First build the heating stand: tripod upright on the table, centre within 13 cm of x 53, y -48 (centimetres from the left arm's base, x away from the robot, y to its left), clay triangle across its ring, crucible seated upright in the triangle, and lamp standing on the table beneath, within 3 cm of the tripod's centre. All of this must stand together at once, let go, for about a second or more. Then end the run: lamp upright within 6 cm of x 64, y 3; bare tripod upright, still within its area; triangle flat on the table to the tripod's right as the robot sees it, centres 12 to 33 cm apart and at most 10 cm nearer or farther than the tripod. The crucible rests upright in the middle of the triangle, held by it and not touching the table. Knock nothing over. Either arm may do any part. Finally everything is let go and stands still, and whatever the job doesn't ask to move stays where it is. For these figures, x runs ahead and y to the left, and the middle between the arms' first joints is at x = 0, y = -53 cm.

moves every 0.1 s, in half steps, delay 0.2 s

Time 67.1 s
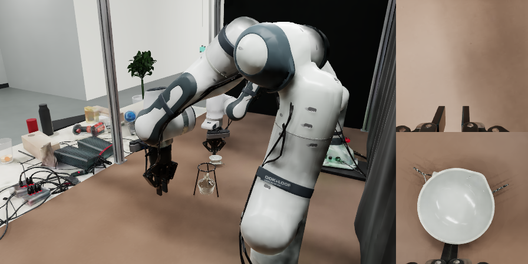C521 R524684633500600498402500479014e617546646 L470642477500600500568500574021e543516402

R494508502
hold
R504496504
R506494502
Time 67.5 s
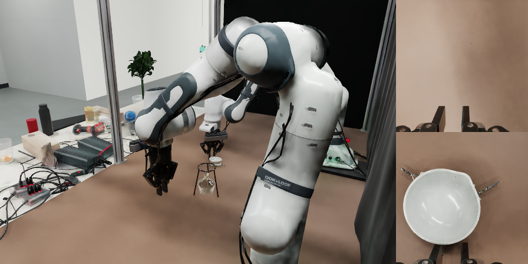C521 R521687633500600499402500479022e615548646 L470642477500600500568500574021e543516402

R506494500
R506494500
R506494500
R506482500
R504470500
R504448500
R504432496
R507422483498498500510
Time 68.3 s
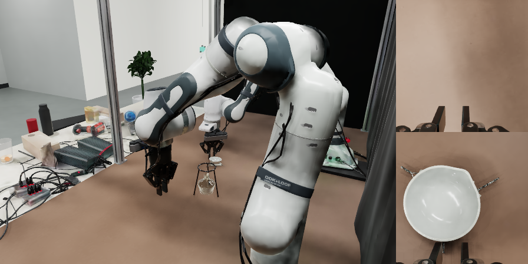C521 R521685633500600500402500479022e615547645 L470642477500600500568500574021e543516402

R509418467498496500510
R511420435496494500509
R515424409494494498500
R518424375494494498500
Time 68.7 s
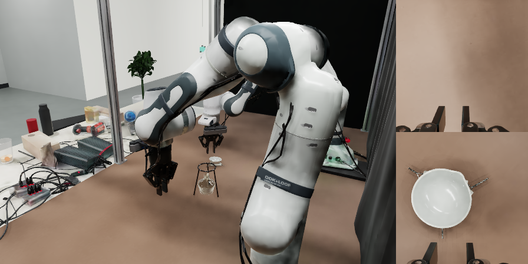C521 R520675632499600502403500477032e618543644 L470642477500600500568500574021e543516402

R518424351494492498500
R516422327494492498500
R513422316496492498500
R509422312496492498500
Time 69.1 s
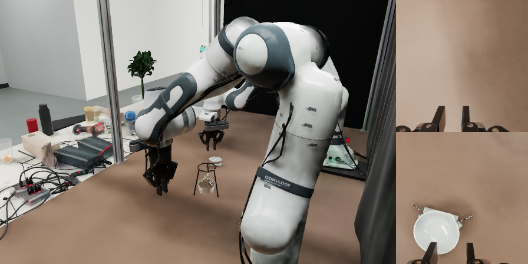C521 R520663611499600502404500472032e621539637 L470642477500600500568500574021e543516402

R505424312494492498500
R502432320492492497500
R502440326492494497500
R500458348492494495500
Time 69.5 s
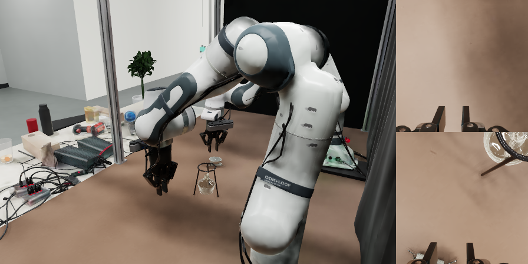C521 R521652583499600503406500467032e621537628 L470642477500600500568500574021e543516402

R497474363492496495500
R494502395490496495500
R490522423490498495500
R490528455491500493500
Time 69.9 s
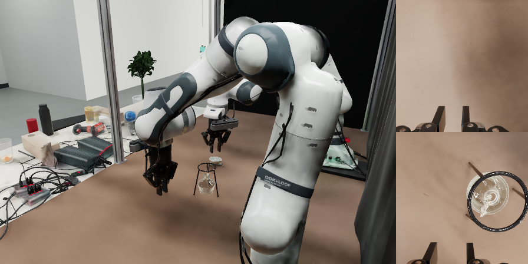C521 R522644563498600504407499464032e620538621 L470642477500600500568500574021e543516402

R490524475492500495500
R491516485494500496500
R493510487
R495506488
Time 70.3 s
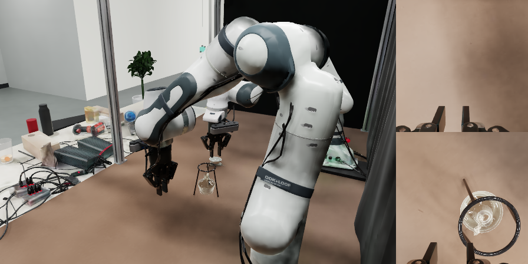C521 R521647559499600502407500464032e618540619 L470642477500600500568500574021e543516402

R495506488
R497506488
R499506490
R501504492
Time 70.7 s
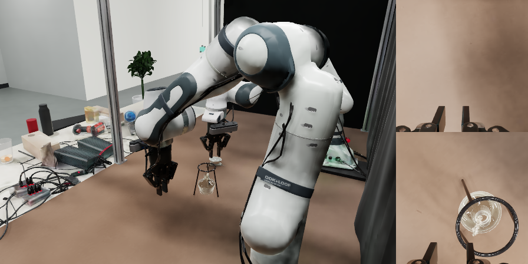C521 R521647559499600501407500464032e617541619 L470642477500600500568500574021e543516402

R500502496
hold
hold
R504496500
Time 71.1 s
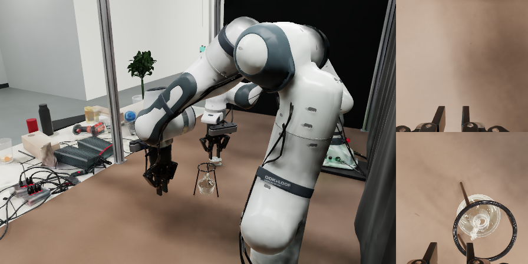C521 R520648557500600500407500464032e616542619 L470642477500600500568500574021e543516402

R504498500
hold
hold
hold
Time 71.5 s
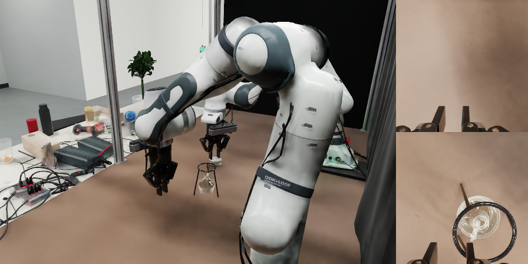C521 R520648557500600500407500464032e616542619 L470642477500600500568500574021e543516402

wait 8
R502510496
R503522490
R503534488
R501546488
R495552490
R491554489
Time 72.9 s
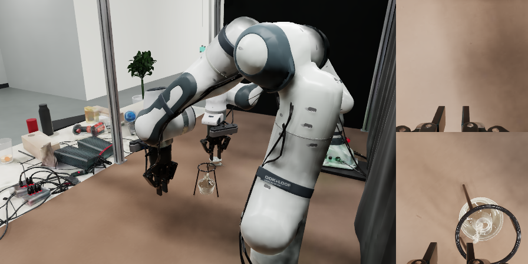C521 R522650557501600501407502463032e616543618 L470642477500600500568500574021e543516402

R487552489
R487548489
R485540491
R485534491500502506500
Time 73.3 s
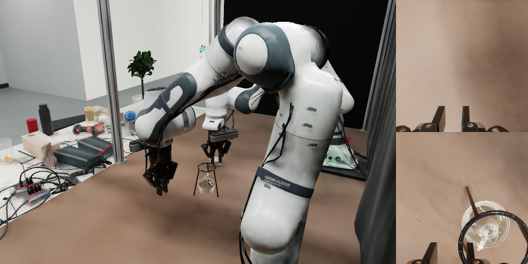C521 R523655557502600500407502463032e615544617 L470642477500600500568500574021e543516402

R485526493500502506500
R487520493500502506500
R487518493500502506500
R487518493500502506500
